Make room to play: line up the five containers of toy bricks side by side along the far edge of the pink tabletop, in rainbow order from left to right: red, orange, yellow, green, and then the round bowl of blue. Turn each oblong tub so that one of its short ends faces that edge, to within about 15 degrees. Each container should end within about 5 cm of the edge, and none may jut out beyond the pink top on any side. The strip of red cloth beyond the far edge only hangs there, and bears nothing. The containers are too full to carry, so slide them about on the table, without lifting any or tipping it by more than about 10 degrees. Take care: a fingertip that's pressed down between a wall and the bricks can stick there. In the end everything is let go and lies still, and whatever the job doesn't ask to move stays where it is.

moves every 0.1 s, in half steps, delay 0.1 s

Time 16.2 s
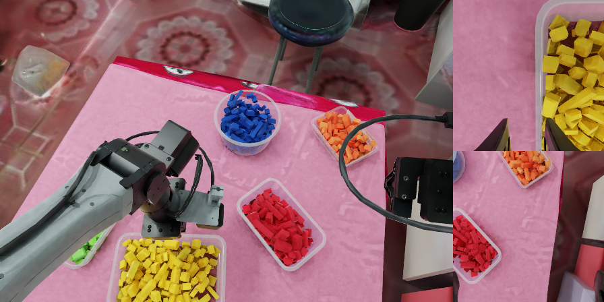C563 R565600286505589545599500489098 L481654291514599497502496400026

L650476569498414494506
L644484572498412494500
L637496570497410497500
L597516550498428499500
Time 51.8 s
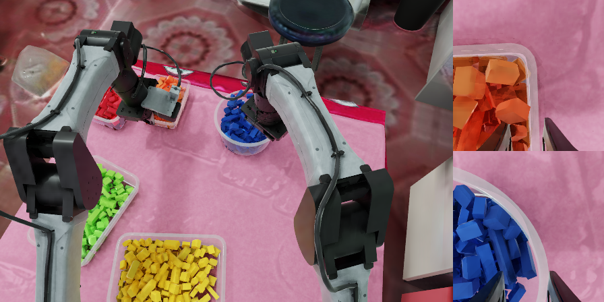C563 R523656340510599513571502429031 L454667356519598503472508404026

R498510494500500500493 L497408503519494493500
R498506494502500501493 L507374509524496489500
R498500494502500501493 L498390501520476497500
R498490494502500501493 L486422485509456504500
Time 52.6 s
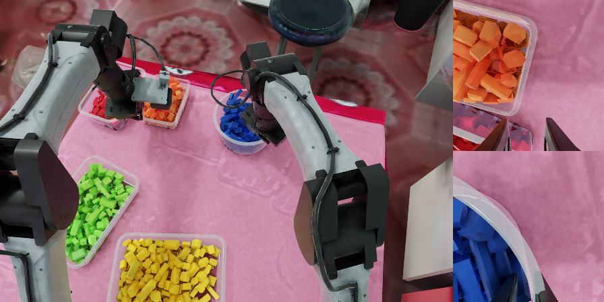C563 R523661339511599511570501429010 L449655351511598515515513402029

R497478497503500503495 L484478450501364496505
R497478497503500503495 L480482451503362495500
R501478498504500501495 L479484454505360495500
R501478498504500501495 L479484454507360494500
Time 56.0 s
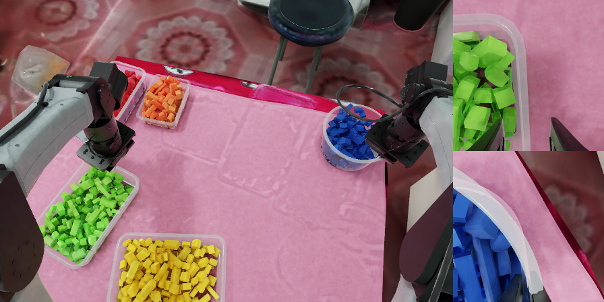C563 R585661327508599512571503430006 L437661325485599502550506586033

R501494502 L497488497
R501494502 L497496497
R501494502 L498496499
R501494502 L498496499
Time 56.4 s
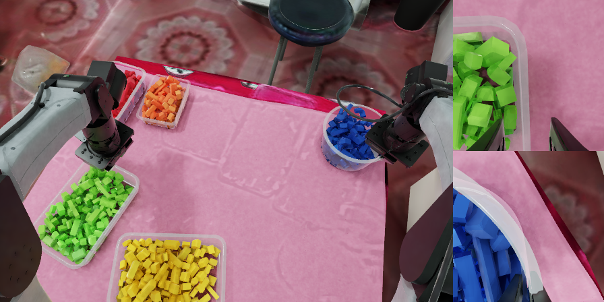C563 R585661327508599512571503430006 L436660325484599503549505587033

R501494502 L498496499
R501496502 L498496499
R501494502 L498496499
R501496502 L498496499
R501496502 L498496499
R501496502 L498496499
R501496502 L498496499
R501496502
R501496502
R501496502
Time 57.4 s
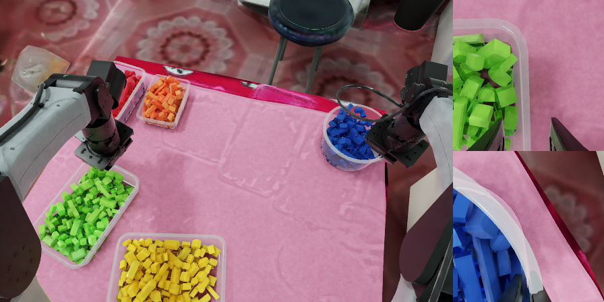C563 R585661327508599512571503430006 L436660325484599504549505587033

R501496502
R501496502 L501502498
R501496502
R501496502
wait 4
R500478508506500498514 L498512499501498502500
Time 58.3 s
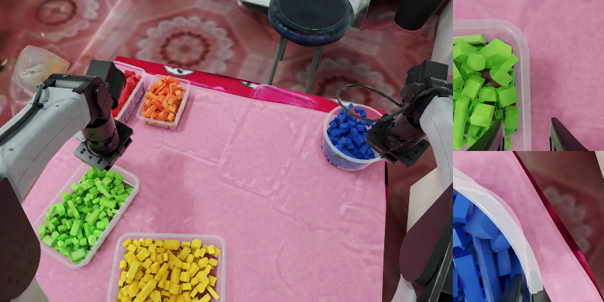C563 R585660327509599512571502430006 L436660325484599503549505587033

R504456514512500497512 L493522496499496504500
R501454510510500499514 L493534498
R494458502506498500507 L496542501
R491460498504498501506 L498544501496498501495
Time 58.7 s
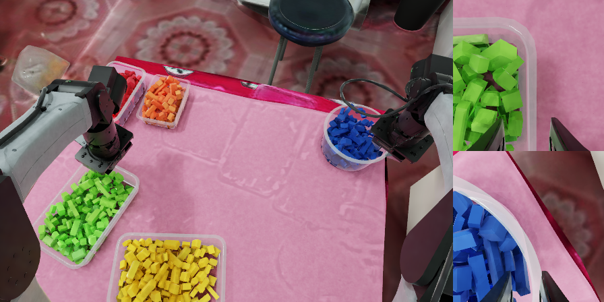C563 R587656328511598515571503429025 L435663324482598504547505588033

R491460496501498504500 L499542496494500502495
R489460497499498504500 L498540501496500501493
R490462501497498505500 L499542496494500502493
R480462474495496505500 L499536496492500500493
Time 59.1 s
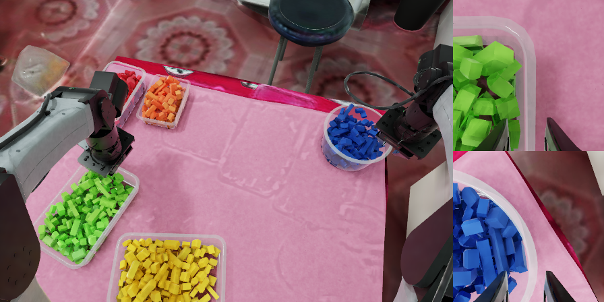C563 R586649327510599513571502429028 L435666324482598505547504588024

R472464452493494506500 L499532498492500500493
R455466403490490509500 L500528500494500500493
R442460364488486509500 L500526500494500500493
R445464376490486509500 L500526500494500500493
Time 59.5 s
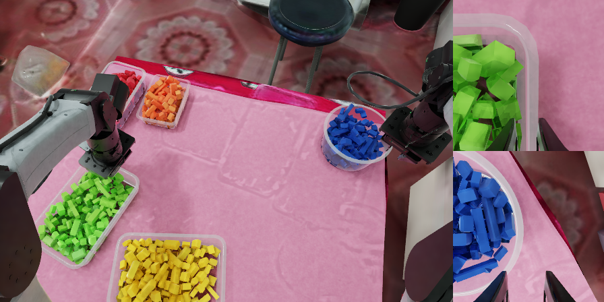C563 R582642315509599509572500430028 L435667324482598504547505588014

R454474407492486508500 L500526500494500502494
R467500449492490508500 L500526500494500500495
R475518470490492509500 L499526498494500500495
R481522482492494508500 L499526498494500500495
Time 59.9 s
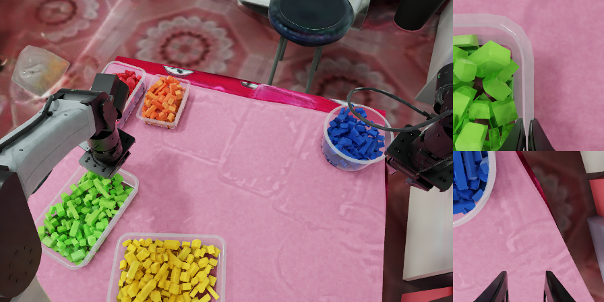C563 R579636305509599508574499432028 L435667324482598504547505588004

R481522484492494508500 L499526498494500500500
R481520484492494508500 L518524512496514501500
R481520484494494508500 L538522525496526501500
R482520486494494508500 L574522529496546495507
R482520486494494508500 L612524531495562491500
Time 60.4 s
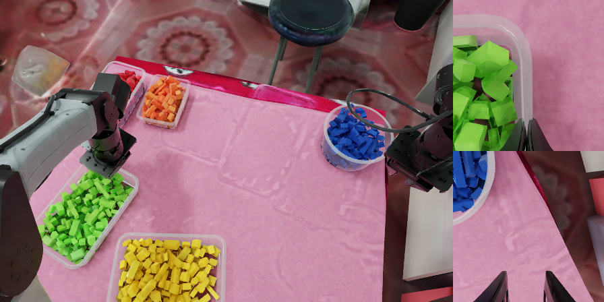C563 R579636304508599507574499433028 L437667325480598505553506584004

R482518486494494508500 L643524521495576489500
R482518486494494508500 L660524510494584487500
R482518488494496508500 L666524492492586488500
R482518486494496508500 L667522481491584488500
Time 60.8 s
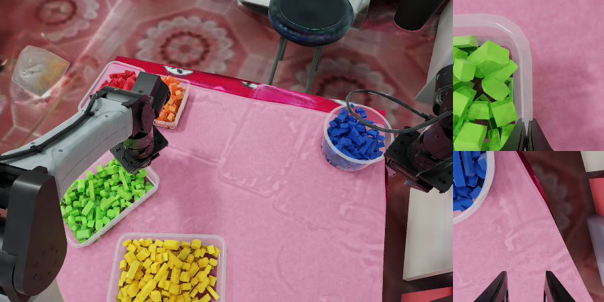C563 R579636304508599507574499433028 L456667327483598513581506559004

R482518488494496508500 L663522468491582488500
R482518488494496508500 L661520460491580488500
R482518488494496510500 L658520448491580488500
R482518488494496510500 L657520445491580490500
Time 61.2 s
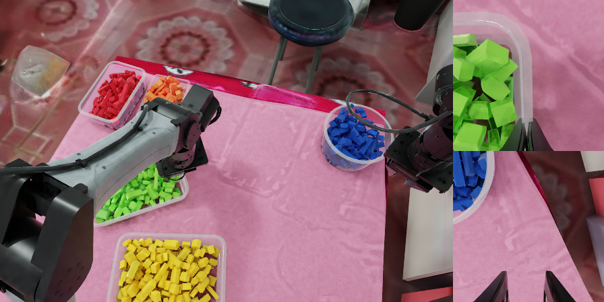C563 R579636304508599507574499433028 L478667322489598517597507523004

R482518488494496508500 L655520439491582490500
R482518488494496508500 L654518435491584490500
R482518488494496508500 L647518433489588491500
R482518488494496508500 L641516432490592492500
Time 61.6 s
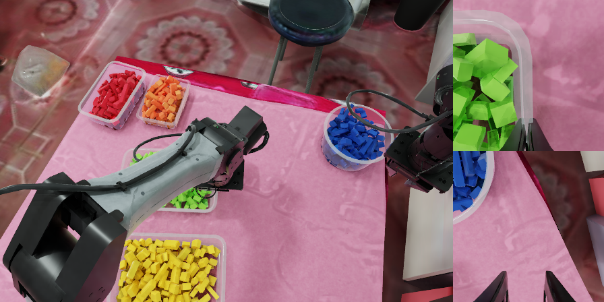C563 R579636304508599507574499433028 L498668313496598519598507484004

R480518489494496508500 L623516441490596492500
R483516490496496507500 L609516450490600492500
R486510495498496507500 L591516463490602492500
R486508495500496506500 L581514471490606492500
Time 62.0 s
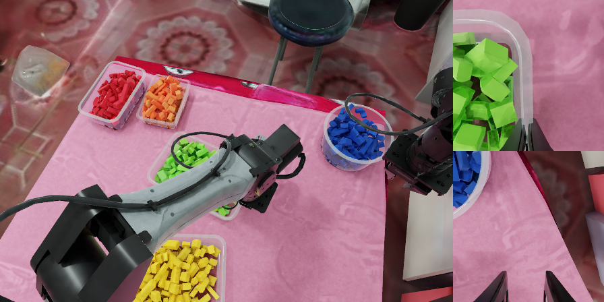C563 R578638303508600505574498433028 L511668307503598517582507444004

R487506497500496506500 L565516486490606492500
R487506497500496506500 L551516496488604493500
R489504497 L545516504488606493500
R489504497 L539516508488608493500
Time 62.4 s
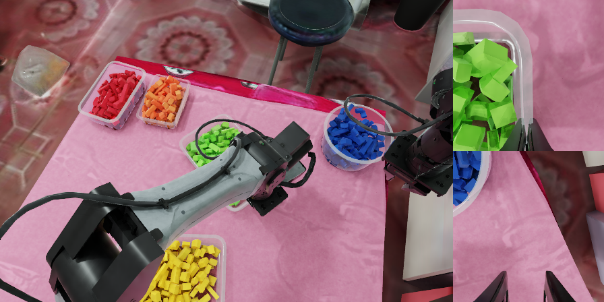C563 R578638303507600505575498434028 L517668307509599512549506413004

R489504497 L538516517490608492500
R489504497 L539516520491610490500
R489504497 L537518523491604490500
R491502498 L536518525491596490500
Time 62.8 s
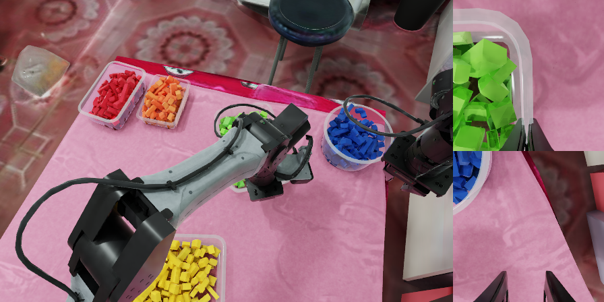C563 R577639303506600504575499434028 L519668313513599504506504400005

R494500500 L531510516493578491500
L529504509498560492500
L526504497496542493500
L523504492494528493500
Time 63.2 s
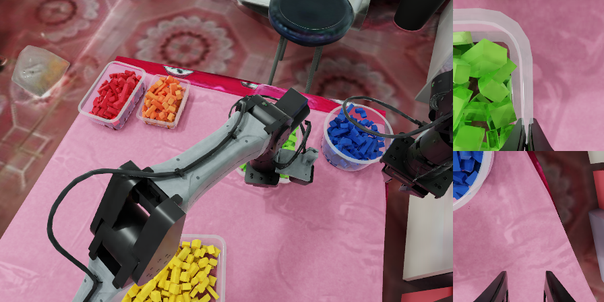C563 R577639302504600505575500434028 L521668318513599501477504403004

L520508490493518491500
L520508490493514491500
L518510489492512494500
L517510487492510494500
